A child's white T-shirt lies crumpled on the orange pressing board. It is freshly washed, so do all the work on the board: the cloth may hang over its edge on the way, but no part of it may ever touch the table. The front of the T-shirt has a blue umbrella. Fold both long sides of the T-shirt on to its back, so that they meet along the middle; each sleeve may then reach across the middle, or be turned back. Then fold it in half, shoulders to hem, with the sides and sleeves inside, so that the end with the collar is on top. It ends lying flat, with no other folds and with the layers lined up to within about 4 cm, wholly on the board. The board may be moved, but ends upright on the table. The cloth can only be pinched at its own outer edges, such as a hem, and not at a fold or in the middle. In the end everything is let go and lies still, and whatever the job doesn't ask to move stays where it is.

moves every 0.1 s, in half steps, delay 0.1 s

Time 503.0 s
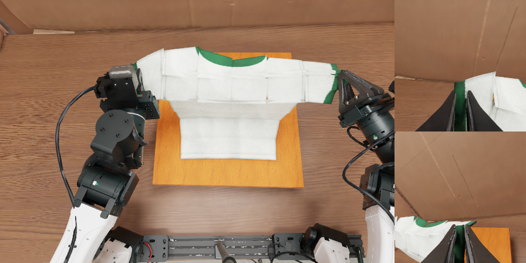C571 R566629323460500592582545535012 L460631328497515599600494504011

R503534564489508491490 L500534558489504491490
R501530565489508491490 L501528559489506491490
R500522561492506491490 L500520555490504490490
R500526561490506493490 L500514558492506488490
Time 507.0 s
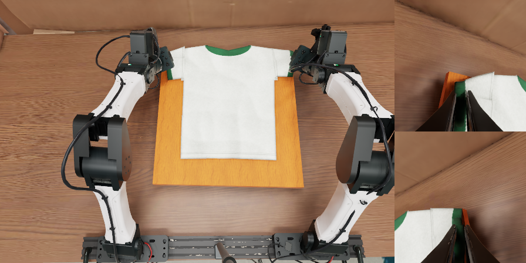C571 R568696379483569570589542480012 L464699382521571567591461513011

R490504504 L493498504
R497502503
hold
hold
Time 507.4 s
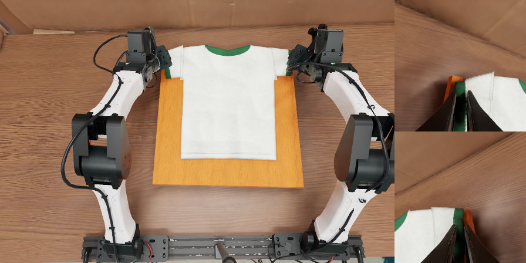C571 R567697380482569570589542481012 L463698383521571568591460514011

hold
R494480500494500497490 L501494501503498492490
R489460500492500494490 L503492500505498482490
R479430504493498487490 L501488499506496472490
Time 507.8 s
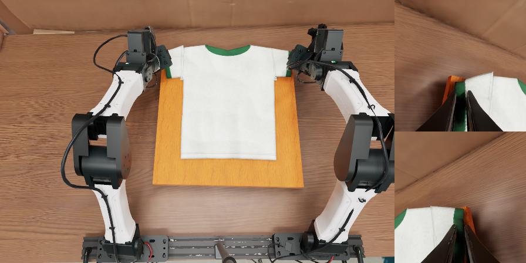C571 R566696379482572567589541479012 L463698384523569568590458513011

R472416505495496483490 L499494487505496465490
R477426505498496483490 L500498480502496468490
R470432501500494480490 L505488473502498465490
R465442492499492476490 L508472468505498462490
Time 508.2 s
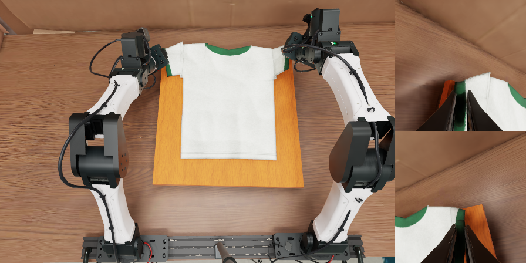C571 R561684379485577562591534479012 L463698385531562572581444514011

R466454491499490479490 L506470466504500466490
R459452489502490476490 L507464461504500466490
R455454485499490473490 L507456458508502462490
R462460486499492476490 L508454459506502466490
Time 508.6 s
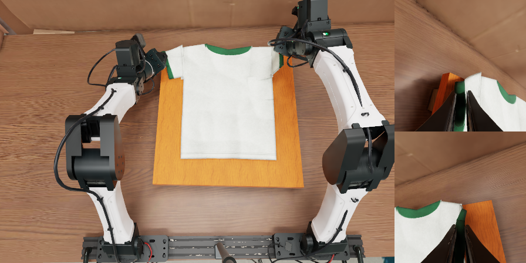C571 R553677376490580559595525483012 L463698382540555574570430514011

R451462489502492476490 L507450458507504463490
R448474483499496473490 L508448456508506462490
R455486485499498476490 L508452456506506466490
R447488485503500475490 L510456458504508469490
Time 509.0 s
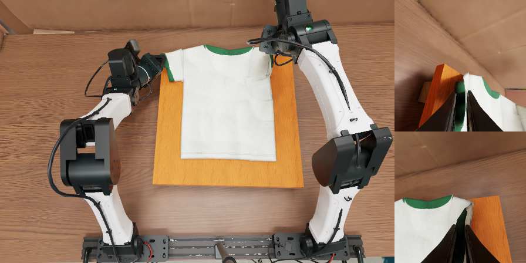C571 R543670373496582558598514488012 L463695378549544576556418511011

R444490484504502472490 L511456459504508472490
R455492488502506476490 L511458462503508477490
R449502493509506475490 L509462466503506486490
R448510497512506472490 L506464472504504490490
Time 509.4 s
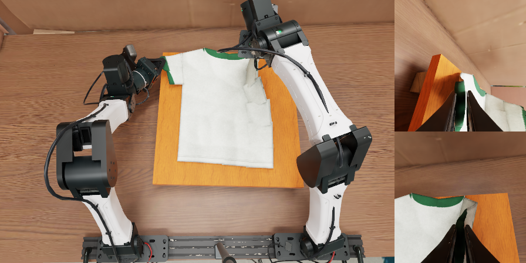C571 R530669369505581558600500491012 L464693374556537574545411511011

R458512499512506475490 L505464476507502496490
R450520503512506475490 L503466480506502497490
R449528504513506473490 L503468483507502499490
R456530506512506478490 L502468484507502499490
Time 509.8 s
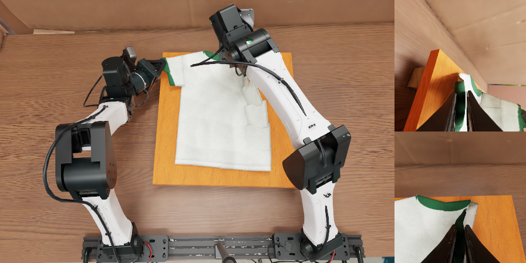C571 R519671369515576564599488491012 L464693373557536574543410511011

R455544505508506476490 L502468484506502500490
R456542509508506479490 L502468484507502502490
R470532509508508482490 L502472490507502502490
R470544504505506482490 L502484493
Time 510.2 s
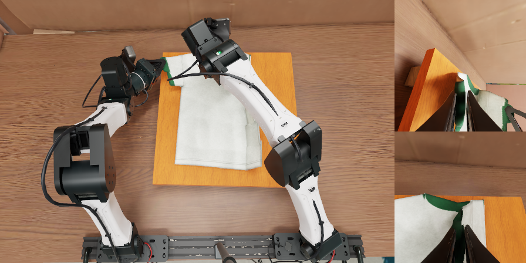C571 R509680369522573565597478492012 L464689371557534574543410508011

R472550505505506479490 L500500497
R477544505505506482490 L500504497
R482548504503504483490
R484544504503504483490
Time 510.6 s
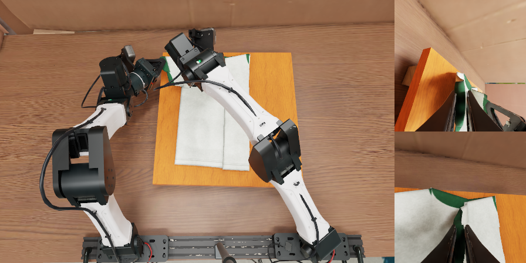C571 R503689369529571565595469492012 L464689371558534574543410509011

R496524504505504487523
R501520501500504492522
R504516499499504496516
R507508502
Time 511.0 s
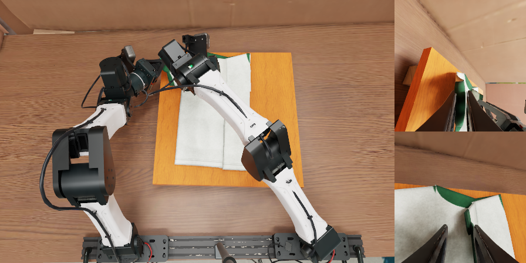C571 R501691370532569565593465491032 L464689371558534574543410508011

R507504502
R507502502
R507502502
R506502500
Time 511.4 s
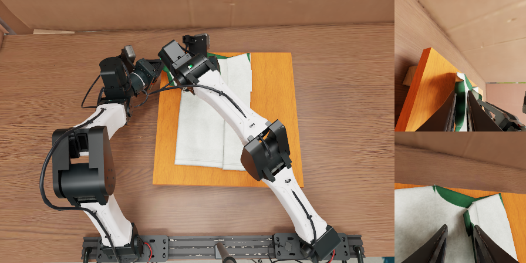C571 R502691370532568565593465490032 L464689371558534574543410508011

R504504502
R503506500
R487494501507500504500
R470480504512500510500
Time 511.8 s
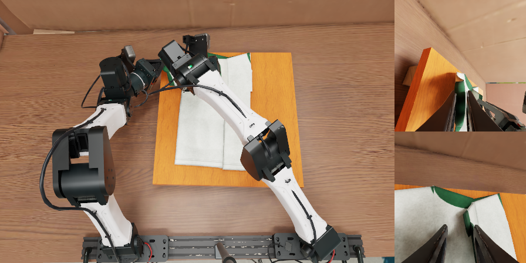C571 R502691370533568566593465489032 L464689371558534574543410508011

R466452499517498517540
R463422493519498523540
R472416491518498522540
R505402476505496520527
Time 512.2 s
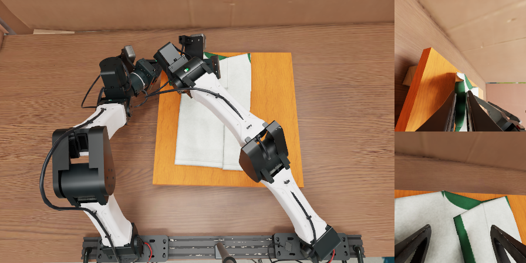C571 R498691371530565570595471487077 L464689371558534574543410508011

R532396464495494518515
R545400457488492517500
R556412455481490518500
R569430454476490515500
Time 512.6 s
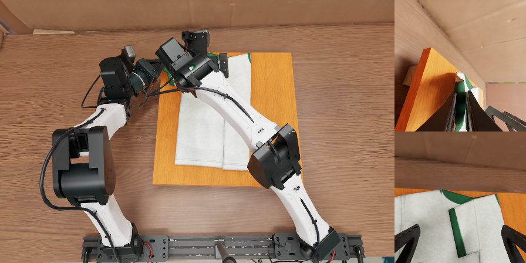C571 R502679364525570567596476490097 L464689371558534574543410508011

R572444454471488513500
R566446451474486516500
R564446448474484519500
R561444445477482519500
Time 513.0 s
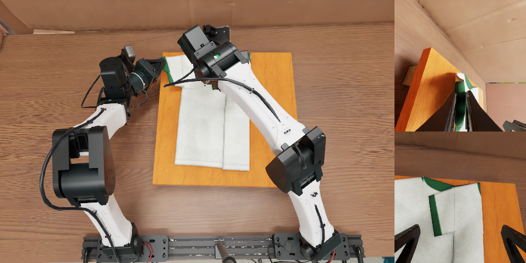C571 R513675359522579557597477494097 L464689371558534574543410508011

R561442445480482522500
R561444442480482525500
R559448443480482525500
R558450442482480528500
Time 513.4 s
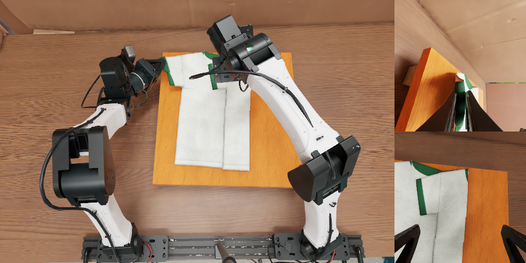C571 R524669352514587547599484500097 L464689371558534574543410508011

R557452441485480528500
R552452439487478529500
R552450439491478531500
R551450438494478534500
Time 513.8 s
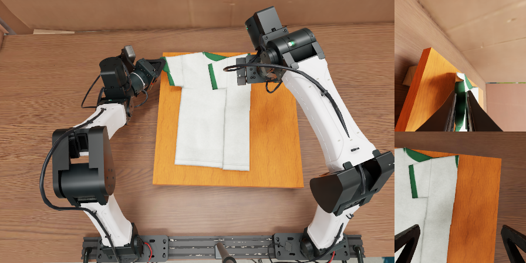C571 R537664344501592539600497505097 L464689371558534574543410508011

R548452438495478532500
R548450438498478535500
R545450437502478537500
R543452437505480537500
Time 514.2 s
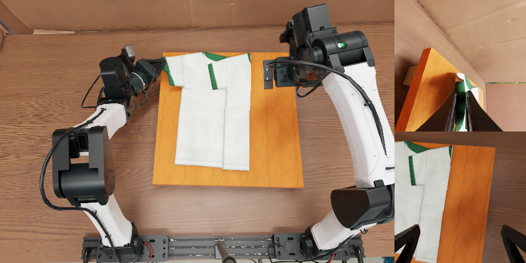C571 R550659337488593535599510507097 L464689371558534574543410508011

R540450437509480536500
R540450437513478537500
R538452439515480536500
R537450440519480537500
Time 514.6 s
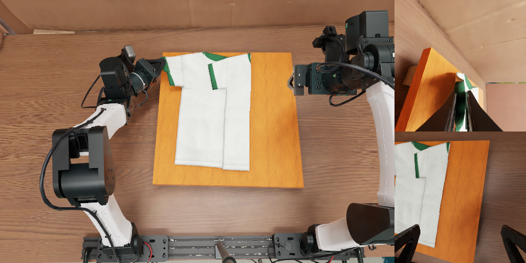C571 R560655330476590536597523508097 L464689371558534574543410508011

R534448440523480536500
R532446444526480536500
R527446447532482533500
R521448455535482528500
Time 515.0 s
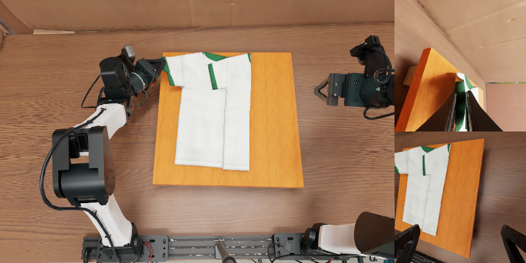C571 R573650322462582542592538510097 L464689371558534574543410508011

R512450458535484525500
R505454465532484522500
R496460473528486518500
R493462479528486515500
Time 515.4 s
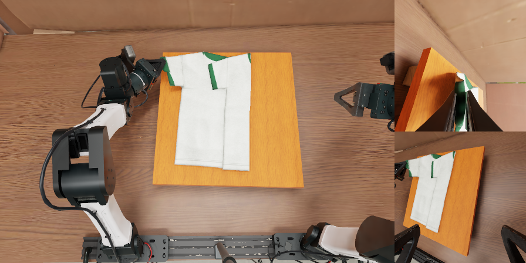C571 R579647317454575548588545515097 L464689371558534574543410508011

R492464480527488513500
R493464479525492512500
R492464480524492510500
R492464480521494510500
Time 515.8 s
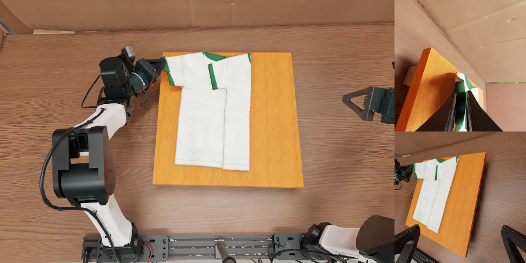C571 R582645316451571551587546518097 L464689371558534574543410508011

R493466481522494509500
R493466484522494509500
R488468487521494508500
R485470490518494508500
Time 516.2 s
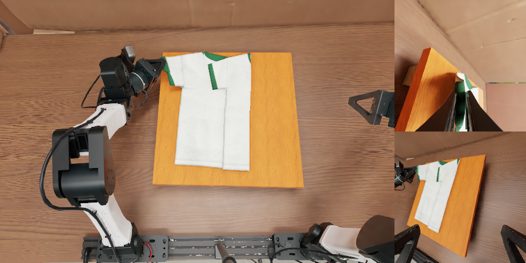C571 R584644314450568554586548520097 L464689371558534574543410508011

R482472490517494506500
R483474491515494507500
R483474491514494506500
R483474491514496506500
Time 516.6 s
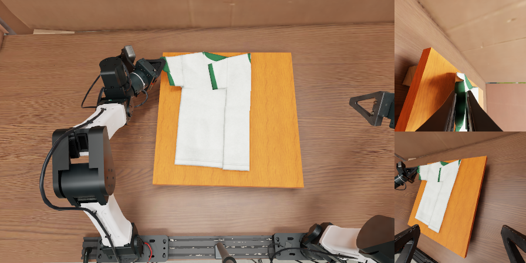C571 R583644314449567554585548521097 L464689371558534574543410508011

R486476494513496505500
R487482495510498504500
R493492498506498503500
hold
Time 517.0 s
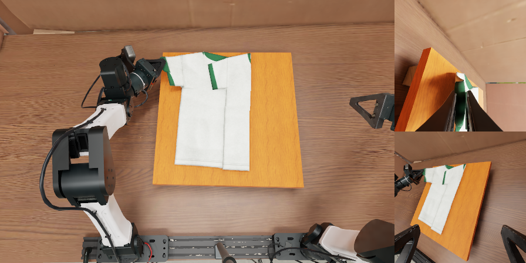C571 R582641313447563557584548525097 L464689371558534574543410508011

hold
hold
hold
L500498500498498507490
L501498501497496517490
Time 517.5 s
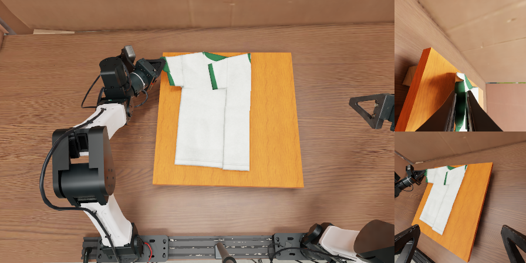C571 R581640313446562557583549526097 L464689371557535574543410509011

L503494503494494531490
L503484509498494541490
L508472514503496550490
L510470516504500554490
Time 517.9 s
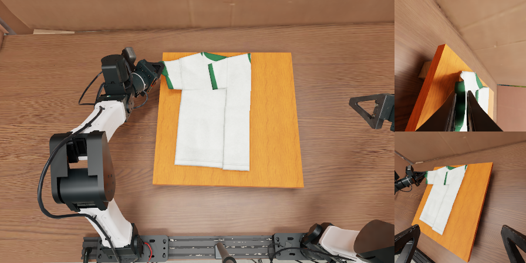C571 R581640313446562557583549526097 L464691369548550572556419519011

L507474516503502555490
L504480516500504555490
L504480516500506555490
L504480516500508555490
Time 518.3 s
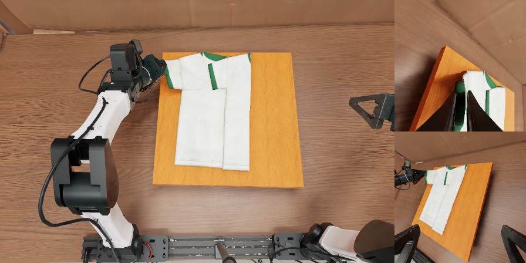C571 R581640313446562557583549526097 L464689369535565567575437521011

L507480516497510555490
L508486514493512554490
L525478515489518549490
L542478515483522543490
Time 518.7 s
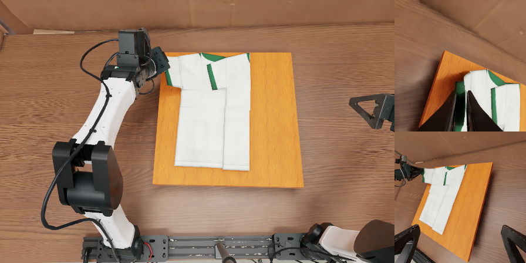C571 R581640313446562557583549526097 L465682369524574563587455519011

L560476514482524536490
L575470515485524528490
L582476513492518524490
L585488513498514521490
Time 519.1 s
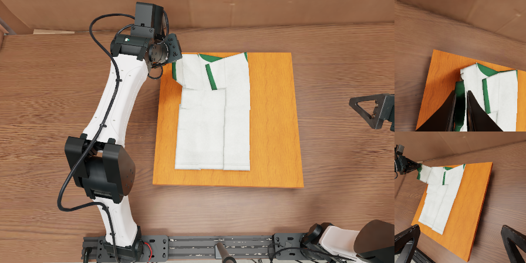C571 R581641313446562557584548526097 L476671369519582553595472510011

L565510510498508518490
L566522509501502518490
L571526507505498520490
L562530504504496518490
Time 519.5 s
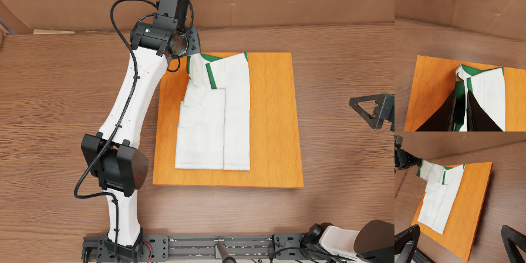C571 R581641313446562557584548526097 L487666370515581556598479505011

L571536505507494521490
L573538507511492523490
L561540509508492520490
L566550506509492524490
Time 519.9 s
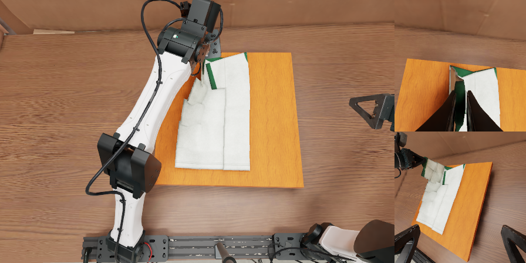C571 R581641313446562557584548526097 L499667368509578561599487502011

L568554510513490529490
L556552510511490529490
L559562504510492534490
L559566507516494540490
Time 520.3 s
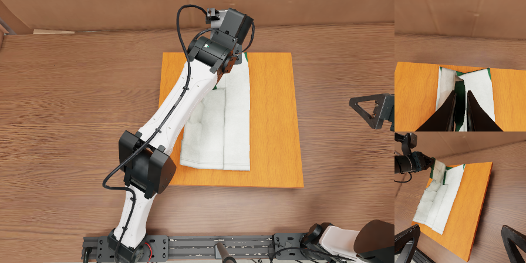C571 R581641313446562557584548526097 L508670368501575567600496503011

L559574507519494546490
L558584503519496551490
L547586503513498548490
L532580502509496544490
